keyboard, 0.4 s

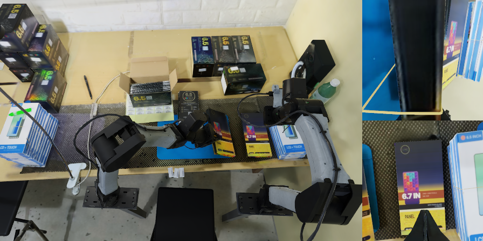R 342 735 401, 0 92 39, 100 0 -1, 0. L 156 852 366, 80 58 13, 58 -81 10, 13. Camera 917, 0 88 47, 100 0 0

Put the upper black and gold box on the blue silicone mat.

L> d1 f25 x13
